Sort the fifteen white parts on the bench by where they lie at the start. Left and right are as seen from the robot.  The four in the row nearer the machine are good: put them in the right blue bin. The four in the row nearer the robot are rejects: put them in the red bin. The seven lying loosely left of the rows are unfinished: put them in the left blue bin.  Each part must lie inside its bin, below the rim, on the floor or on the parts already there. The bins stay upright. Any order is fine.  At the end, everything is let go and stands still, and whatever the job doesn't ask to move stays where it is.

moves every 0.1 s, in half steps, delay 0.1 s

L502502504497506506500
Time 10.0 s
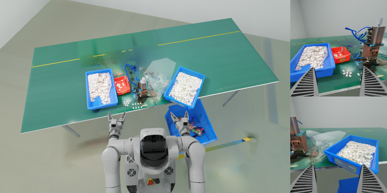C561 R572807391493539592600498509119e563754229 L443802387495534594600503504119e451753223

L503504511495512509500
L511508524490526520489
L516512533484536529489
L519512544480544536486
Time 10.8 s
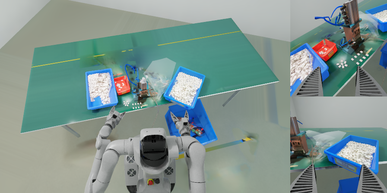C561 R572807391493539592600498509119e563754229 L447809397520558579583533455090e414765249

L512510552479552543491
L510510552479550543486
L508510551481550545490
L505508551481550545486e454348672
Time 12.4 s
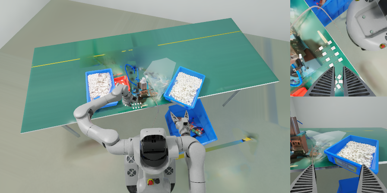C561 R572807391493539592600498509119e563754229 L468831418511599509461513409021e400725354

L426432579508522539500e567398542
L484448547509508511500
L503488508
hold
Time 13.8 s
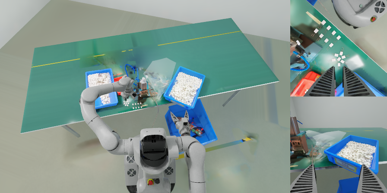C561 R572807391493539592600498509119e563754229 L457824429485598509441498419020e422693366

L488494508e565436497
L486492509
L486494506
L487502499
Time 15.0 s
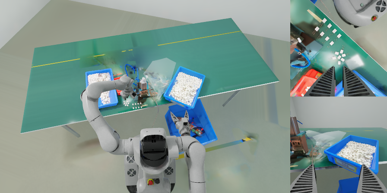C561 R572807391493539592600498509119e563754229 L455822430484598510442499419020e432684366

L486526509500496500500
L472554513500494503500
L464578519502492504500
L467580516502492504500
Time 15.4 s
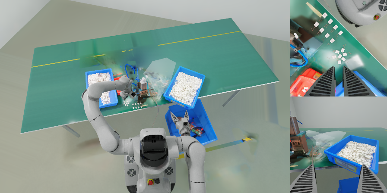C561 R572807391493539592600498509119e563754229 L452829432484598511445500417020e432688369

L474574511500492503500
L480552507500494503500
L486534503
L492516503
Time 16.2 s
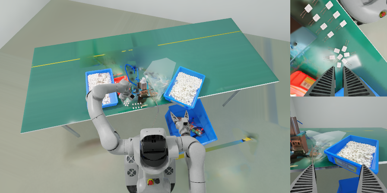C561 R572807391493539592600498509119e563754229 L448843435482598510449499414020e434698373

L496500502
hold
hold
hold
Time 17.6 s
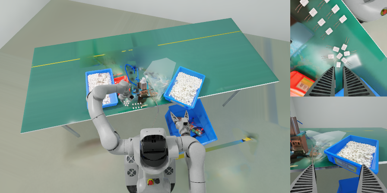C561 R572807391493539592600498509119e563754229 L445846435481598510449499414020e434700374

L501504501
L501504501
L503504500
L503504500
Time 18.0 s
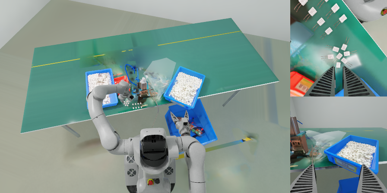C561 R572807391493539592600498509119e563754229 L445847435481598510449499414020e434701374

L501504501
L501504501
L501504501
L501504501
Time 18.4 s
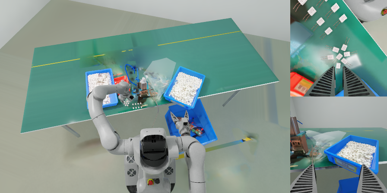C561 R572807391493539592600498509119e563754229 L445847435481598510449499414020e435701374

hold
L501504501
L501504501
L501504501
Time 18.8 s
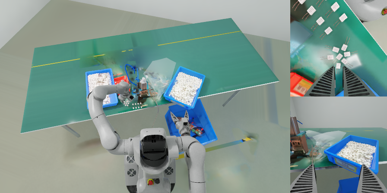C561 R572807391493539592600498509119e563754229 L445848435481598510449499414020e435701374

L503504503
L500500500
hold
L500498500
L501496499
hold
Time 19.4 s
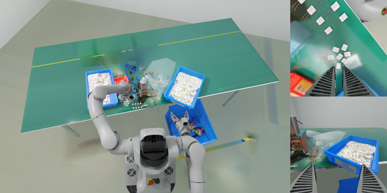C561 R572807391493539592600498509119e563754229 L445848436481598510449499414019e435702374

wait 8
L501502501
L501504501
L501504501
L503504500
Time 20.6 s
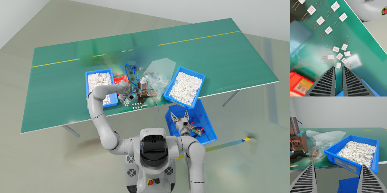C561 R572807391493539592600498509119e563754229 L445848436481598510449499414019e435701374

L503502503
L503502503
hold
hold
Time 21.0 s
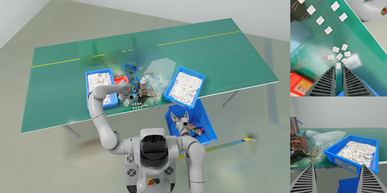C561 R572807391493539592600498509119e563754229 L445848436481598510449499414019e435702375

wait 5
L503500500
L503500500500500500495
L501500501500500500495
L501500501500500500495
L501500501500500500495
L501500501500500500495
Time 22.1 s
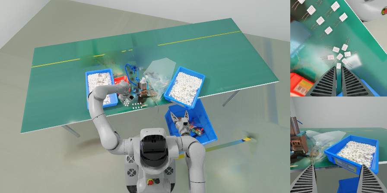C561 R572807391493539592600498509119e563754229 L445848436481598510449499414012e435702375

L500500500500500500495
L500500500500500500495
L500500500500500500495
L500500500500500500495
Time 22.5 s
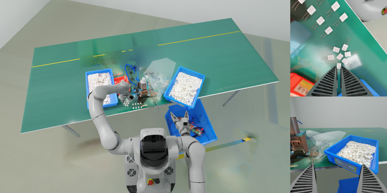C561 R572807391493539592600498509119e563754229 L445848436481598510449499414009e435702375

L500500500500500500507
hold
hold
hold
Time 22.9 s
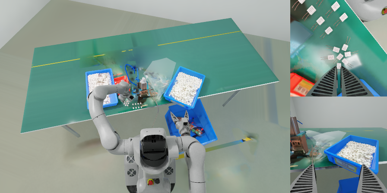C561 R572807391493539592600498509119e563754229 L445848436481598510449499414009e435702375

L504486498
L506472497
L508434497504496498500
L511406494506492497500
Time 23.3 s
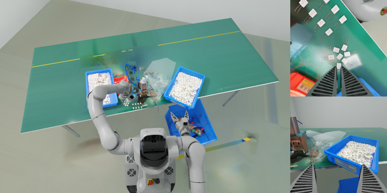C561 R572807391493539592600498509119e563754229 L446845435481598510449499414009e434699373

L506400497507490495500
L496408499507488495500
L469434499507486495500
L446454500508488494500
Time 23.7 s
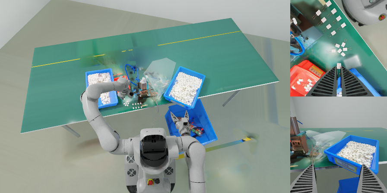C561 R572807391493539592600498509119e563754229 L446827434483598513455504411009e428688367

L408478497507486493500
L387490503508486494500
L390504502508486494500
L404510505510486492500
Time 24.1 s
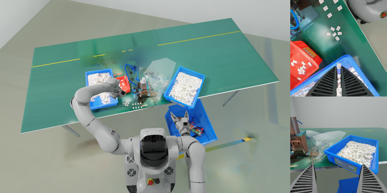C561 R572807391493539592600498509119e563754229 L428824433485598516463509407009e417686359

L430536509508486491500
L450558511507488493500
L471578506504490496500
L485586502504490496500
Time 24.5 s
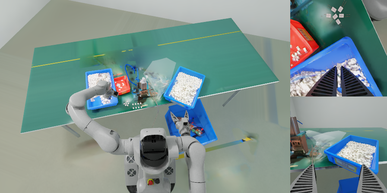C561 R572807391493539592600498509119e563754229 L415832435489597520472517405009e409691355

L493566502503492497500
L494544497501494499500
L499520501501496499514
L500508500500498500513
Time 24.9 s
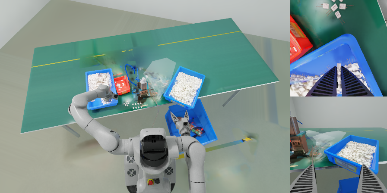C561 R572807391493539592600498509119e563754229 L414843436489597522476519405009e409698359

L500500500500500500508
hold
hold
hold
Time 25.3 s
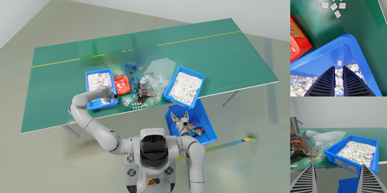C561 R572807391493539592600498509119e563754229 L414843436489597522477519405020e409698359

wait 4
L500484497499496499500
L503466494497494497500
L507432490494490497500
L511406488491488495500
L534414493491486495500
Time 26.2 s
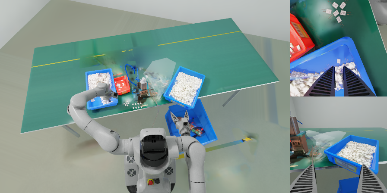C561 R572807391493539592600498509119e563754229 L415835433491598517482516403020e409694357

L558432496494486495500
L590466487491486495500
L614488485488484495500
L607510481487486496500
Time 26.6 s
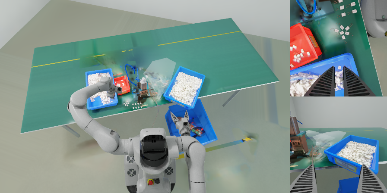C561 R572807391493539592600498509119e563754229 L427823432494599512492512401020e412687356

L588524480489488498500
L555552487491486498500
L531576493491486498500
L512590492490488496500
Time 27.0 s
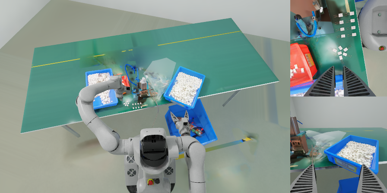C561 R572807391493539592600498509119e563754229 L446829430497600504504504400020e421691365

L504590496491490498500
L503568494494496497500
L504544496
L503520500
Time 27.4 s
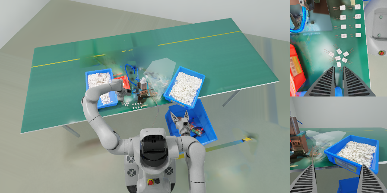C561 R572807391493539592600498509119e563754229 L447843429499600499510500400020e424701370

L504506501
L503500503
L503498503
hold
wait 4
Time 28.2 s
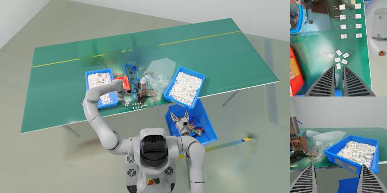C561 R572807391493539592600498509119e563754229 L447845429500600499510499400020e425703371

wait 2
L496506502
L496512502
L496516502
L499514501
L500510500
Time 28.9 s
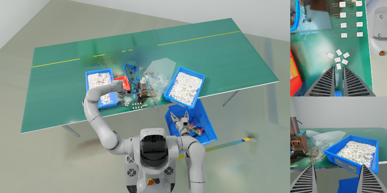C561 R572807391493539592600498509119e563754229 L447847429499600499510499400020e425704371

L501508501
L500504503
L500502503
L500502503500500500495
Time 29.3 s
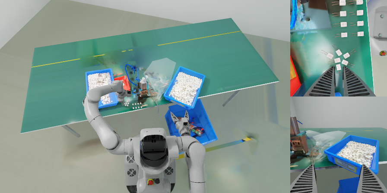C561 R572807391493539592600498509119e563754229 L447849428499600499510499400020e425705371

L501502501500500500495
L500500500500500500495
L501500499500500500495
L501500499500500500495
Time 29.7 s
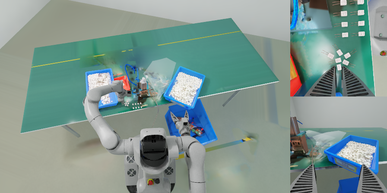C561 R572807391493539592600498509119e563754229 L447849429499600499510499400013e425705372

L500500500500500500495
L500500500500500500495
L500500500500500500495
L500500500500500500495
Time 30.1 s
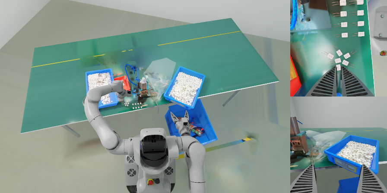C561 R572807391493539592600498509119e563754229 L447849429499600499509499400010e425705372

L500500500500500500495
L500500500500500500507
hold
hold
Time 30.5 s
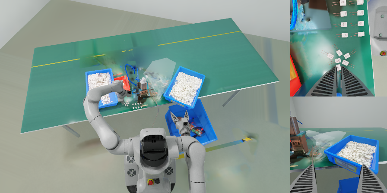C561 R572807391493539592600498509119e563754229 L447849429499600499509499400010e425705372

hold
L500486500
L500470500
L497434500503504503500
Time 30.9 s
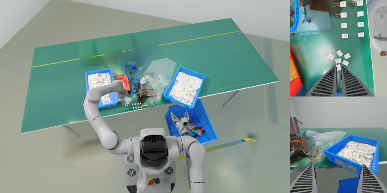C561 R572807391493539592600498509119e563754229 L447848429499600499509500400010e425704371

L494406497504510504500
L486400503506514505500
L478408507509516505500
L455436508509516505500
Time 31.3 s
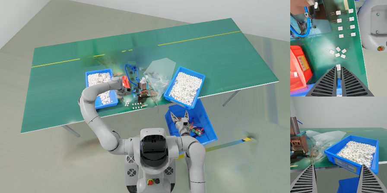C561 R572807391493539592600498509119e563754229 L446831429497600503501503400010e422693366

L434456507509516505500
L404478507509518505500
L384488508509520505500
L390500508509520505500
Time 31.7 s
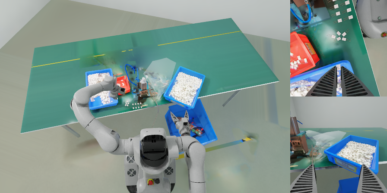C561 R572807391493539592600498509119e563754229 L429825430492599510487509401010e414688358

L403506512509518505500
L431532513507518504500
L450556514507518504500
L472576507507516504500
